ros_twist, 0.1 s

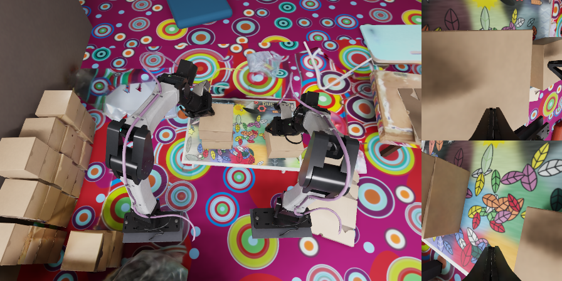R 323 -214 105, 34 53 -78, 18 -85 -50, 0. L 357 5 180, 9 -58 -81, -12 -81 57, 0. Camera -138 8 919, 46 0 -89, -3 -100 -2

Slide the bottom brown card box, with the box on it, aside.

right_twist: {linear: {x: 0.014, y: 0.082, z: -0.019}, angular: {x: 0.03, y: 0.07, z: 0.01}}
right_gripper: {position: 0.000}
left_twist: {linear: {x: 0.028, y: 0.135, z: -0.027}, angular: {x: -0.06, y: -0.01, z: 0.00}}
left_gripper: {position: 0.000}
